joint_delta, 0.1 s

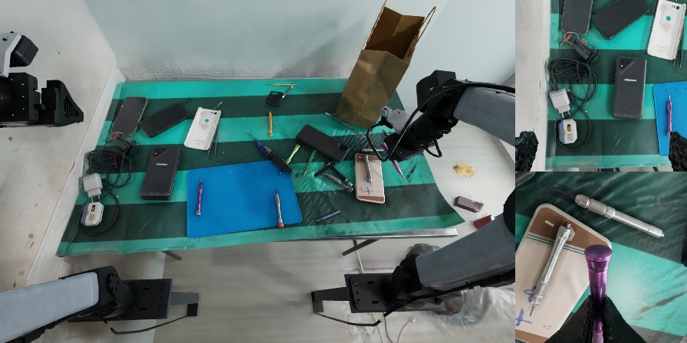R joints -10 98 68 -52 0 -32, 328 -370 71, 14 -3 -99, 35 -93 7, 8. L joints 13 78 98 -85 7 10, 273 353 301, 45 -2 -89, 2 -100 3, 93. Camera -5 14 609, 48 -3 -88, -3 -100 1

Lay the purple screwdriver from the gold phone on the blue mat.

R565469483481501425492 L500500500500500500501
